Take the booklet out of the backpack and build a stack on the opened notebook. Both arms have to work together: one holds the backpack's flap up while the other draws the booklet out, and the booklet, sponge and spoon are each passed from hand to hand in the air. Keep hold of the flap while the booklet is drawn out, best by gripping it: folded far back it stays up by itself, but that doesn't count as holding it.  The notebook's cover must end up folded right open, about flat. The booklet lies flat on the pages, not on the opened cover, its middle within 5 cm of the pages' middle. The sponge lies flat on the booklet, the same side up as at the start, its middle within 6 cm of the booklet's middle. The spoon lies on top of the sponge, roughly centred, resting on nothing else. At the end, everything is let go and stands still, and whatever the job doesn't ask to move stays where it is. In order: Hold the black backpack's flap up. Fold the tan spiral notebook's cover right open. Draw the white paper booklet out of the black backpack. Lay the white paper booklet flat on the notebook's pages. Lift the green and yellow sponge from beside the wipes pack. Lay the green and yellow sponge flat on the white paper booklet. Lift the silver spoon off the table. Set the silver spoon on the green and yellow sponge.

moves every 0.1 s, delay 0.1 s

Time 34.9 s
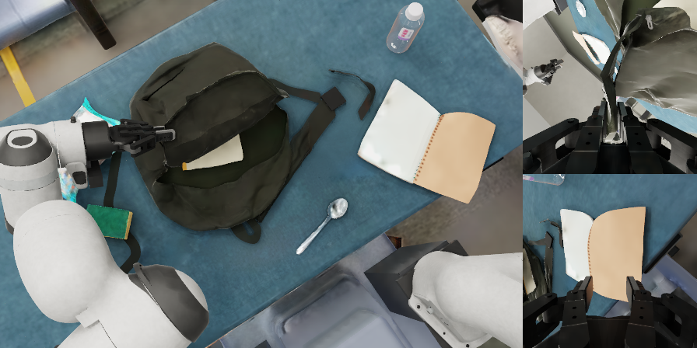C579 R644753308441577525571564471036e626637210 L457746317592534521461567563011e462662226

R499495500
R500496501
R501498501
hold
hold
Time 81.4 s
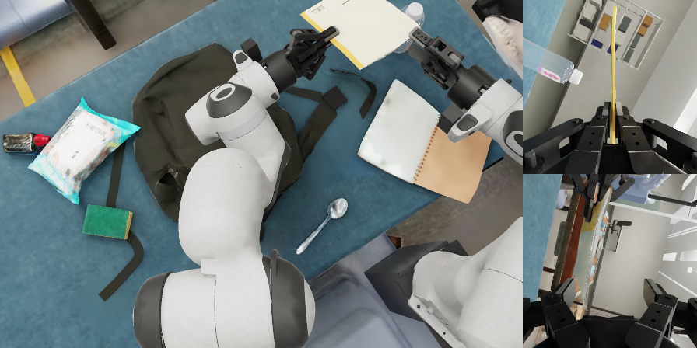C579 R571716354431512572473404491075e659649228 L540734365581500559474410535005e492658236

R496463485535481478506 L511528472510524515495
R495466485534480478500 L513536467512529518495
R495473483532479477500 L519540466514533520496
R495480482529479476500 L522543470514534521496
R495485480527478476500 L529541476515535521496
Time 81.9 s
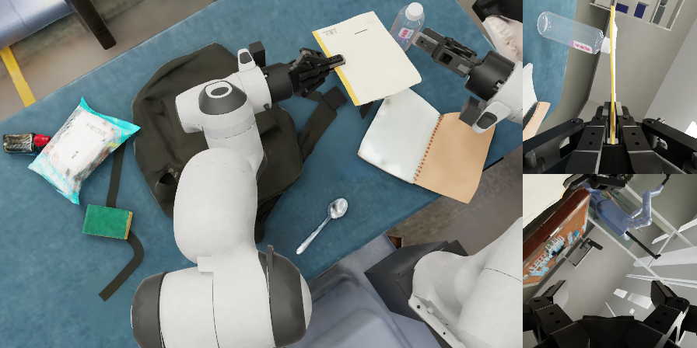C579 R570704351418507556458426447085e667658222 L544741351594510532500405531005e492660237

R494489478526477476500 L535539481515536521496
R494493478525477474500 L541537485515536521496
R495497480524477473500e472476488 L543537488515536521496
R497502482522477471500 L544539490515535520496
R499506484520476470500 L544542492515534520496
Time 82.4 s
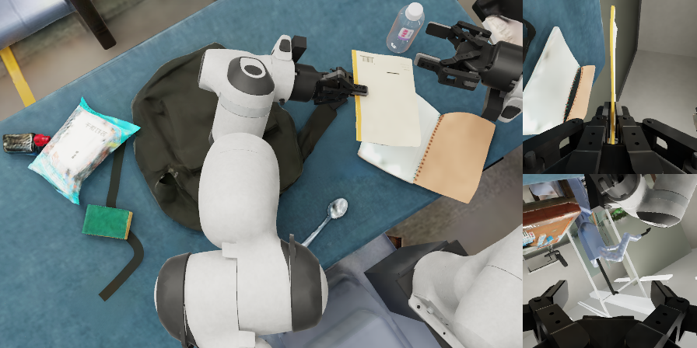C579 R568698343408515535461461416085e663657216 L558751339595532493532406510005e498666242

R501512484518475467500 L544547496515532518496
R503516484516475466500 L544552500514530517496
R505518484515475465500 L536552505512525514496
R506519484515475465500 L527552508510520511496
R508519485514475465500 L513544511507513507496
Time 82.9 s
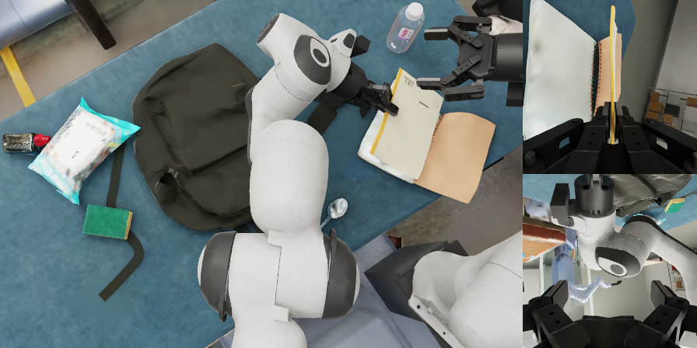C579 R568700336411543515480491402085e654649214 L576763333579552467549415484005e510677247

R510519485513474465500 L502535512506508504496
R510515491510481474500 L495525513505505502496
R509511497506488483500 L493516512504504502496
R508509500504493490500 L495511510504503502496
R508508500503495494500 L496509509504503501496
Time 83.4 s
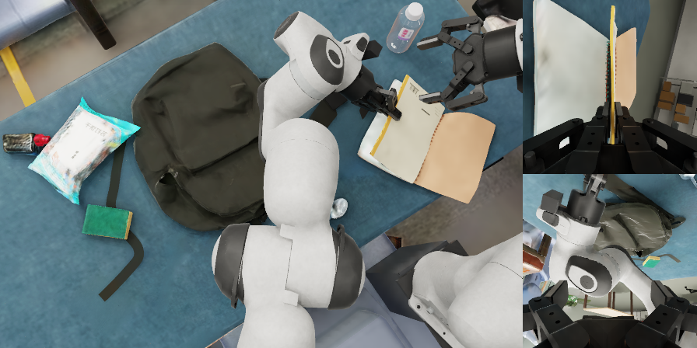C579 R569703332426567503500505400085e648644215 L578771334575555464551417479005e513685250

R508506500503495495500 L497509508504503501496
R507505500503495495500 L497510508504503501496
R505503500502496496500 L498508507503502501496
R503502501501498498500 L499505507
L500501505
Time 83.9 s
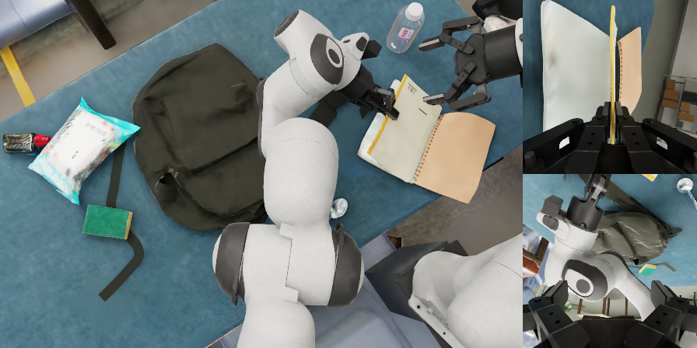C579 R571705332428570502504507400085e647643216 L577773335574557463551418476005e513687251

L500498504
L500498502
hold
hold
hold
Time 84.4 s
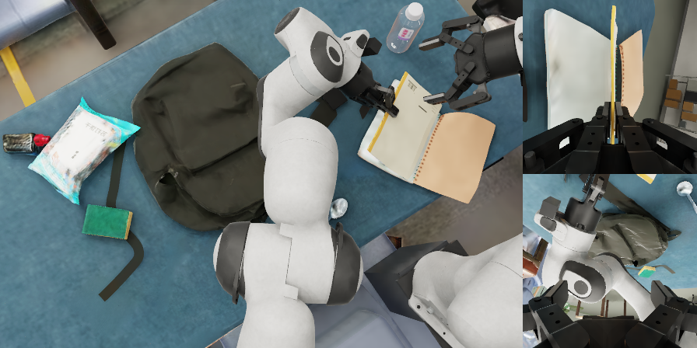C579 R571705332429570502505508400085e646643216 L577773337573557464551418475005e513689251

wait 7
R504504496502494490500 L499501499500500500524
R509510494503488479500 L499501499500500500524
R514514493504484470500 L495508502500500500522
R516517495503482466500 L491514504500500500514
R517518497503483464500 L489523506501500501506
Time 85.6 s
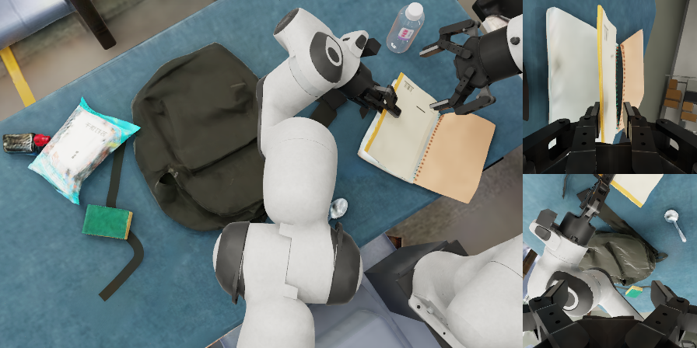C579 R574707329443582497519510402085e643641216 L577774336573557464552418475026e513690251

R518519499502483464500 L488529507
R515516500502487470500 L488528510504501506500
R512513501501490476500 L489525513507500510500
R508508503500495485500 L485513518512500519500
R505504503500498492500 L481502522516501525500
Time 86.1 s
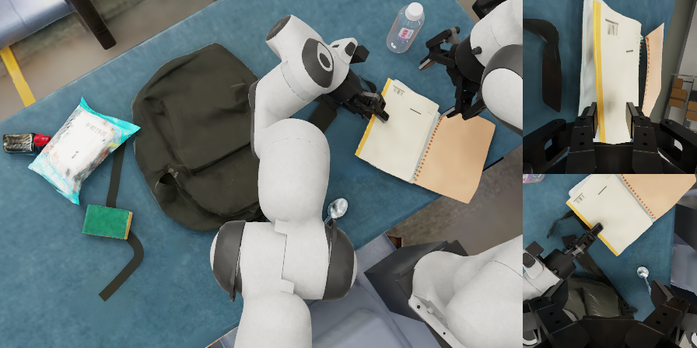C579 R579713327479597493541502409085e636636220 L571783337570561464555421474029e512692252

R503501504500500496500 L479474521517503525500
R502500503 L478448518516505522500
R501499503 L470431511514507515500
R501500502 L463425504512509510500
R500500502 L444442488510512507500
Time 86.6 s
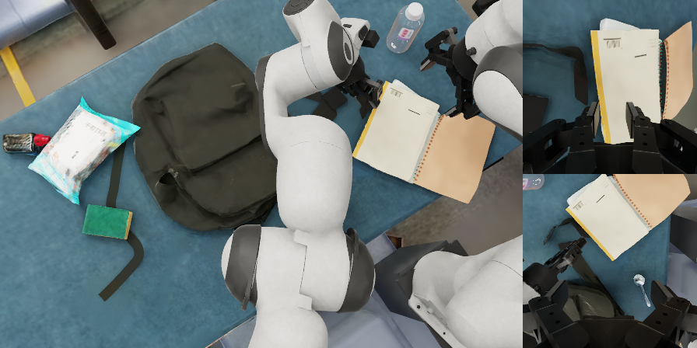C579 R580714327483598493542501409085e634636221 L563773344551581473569442456029e516682248

L430460474510515505500
L418477463510517503500
L413485456510517502500
L412488453510517502500
L413487453512517502500
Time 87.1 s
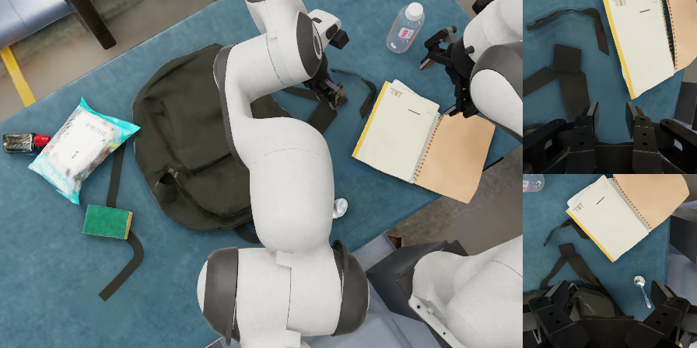C579 R580714328484599493542500409085e633635221 L536760337541587473561452437029e510665241

L416486454513518502500
L417485455514518502500
L417485457514518502500
L417486458514517502500
L417486459514517502500
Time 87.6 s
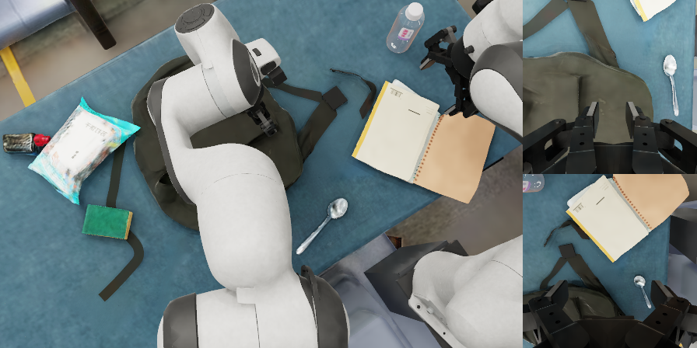C579 R580714328484599493541500409085e633635221 L503756322534591475545461419029e501651230

L417486460514517503500
L417486461514518503500
L417486463515518503500
L419490465514517503500
L421494466514516503500
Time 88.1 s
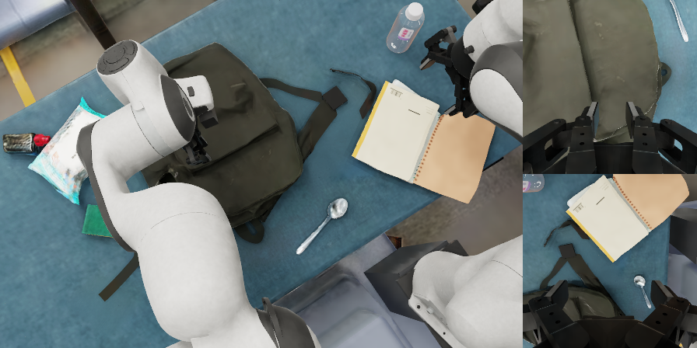C579 R580714328484599493541500409085e633635221 L470753307527594481525474407029e493642219

L426503469512514503500
L431510472511512503500
L434517475510511503500
L435520477509510503500
L434522478509510503500
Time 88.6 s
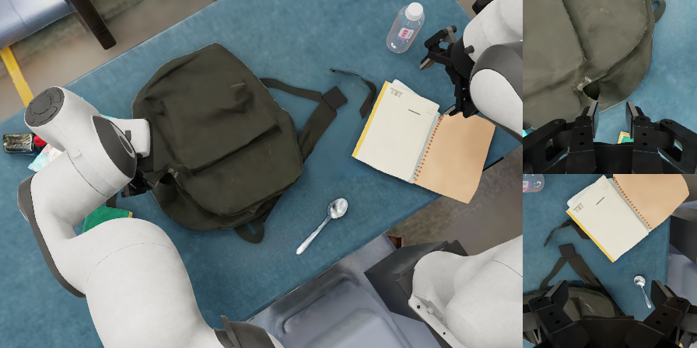C579 R580714328484599493541500409085e633635221 L443755294524596487509485402029e486640213

L432524479509510504500
L430526480508510504500
L430527481508510504500
L430527483508509503500
L429526485508509503500
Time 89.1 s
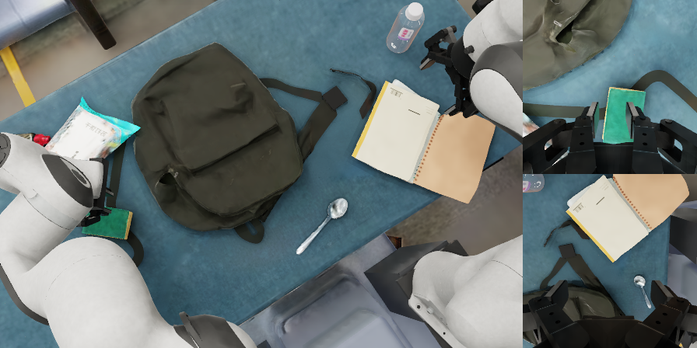C579 R580714328484599493541500409085e633635221 L419764282521597492496492400029e479642213

L439521492508507503500
L449517499507505503500
L466510508506503503500
L479505514505502502500
L487502517504500502500
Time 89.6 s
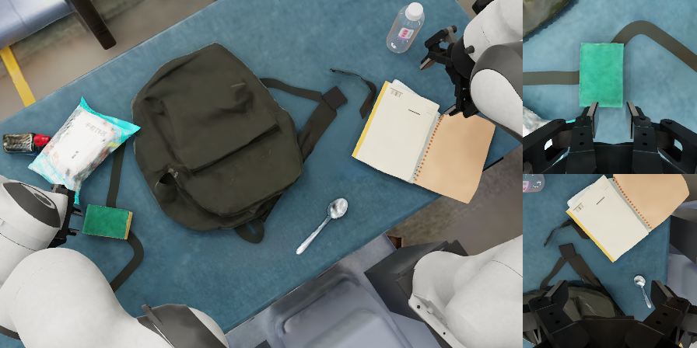C579 R580714328484599493541500409085e633635221 L403770273519598495488497401029e471646214

L490501517504500502500
L491501515503499502500
L490501513503499502500
L491501511503499502500
L493501507
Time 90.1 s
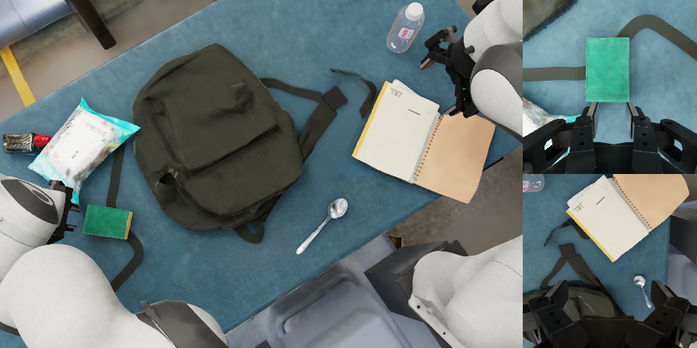C579 R580714328484599493542500409085e634635221 L401771276518598497487499401029e470647215

L496501504
hold
hold
hold
L501499498
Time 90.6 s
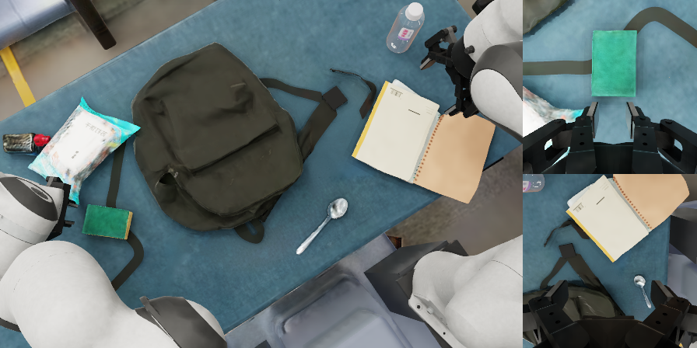C579 R580714328484599493542500409085e634635221 L399771278517598498488500401029e470648216

L501499498
L501499498
L501499499
L502499499
L502499499
L502499499
L504503499500500500540
L505508499500501500540
L510518498500502500540
L513528498500502500540
